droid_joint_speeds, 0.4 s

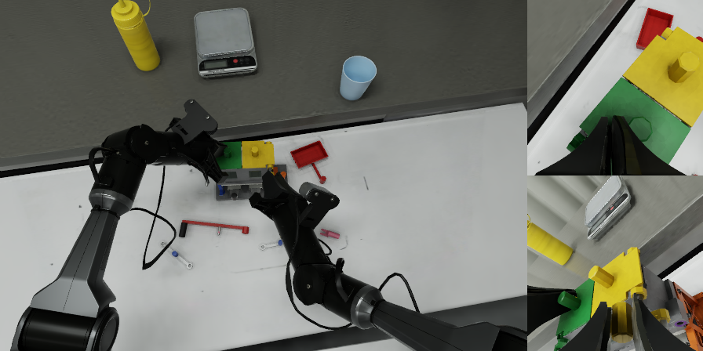R joints 46 100 -51 58 -41 9, 404 -51 176, 94 18 -28, -8 -70 -71, 12. L joints -18 123 -113 -34 58 53, 487 43 169, 30 -55 -78, -86 -51 3, 0. Camera 161 1 794, 38 -5 -92, -14 -99 0

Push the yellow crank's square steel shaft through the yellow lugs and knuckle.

[-0.07, 0.04, -0.06, -0.05, 0.05, 0.01, 1.00, 0.00, 0.00, 0.00, 0.00, 0.00, 0.00, 1.00]
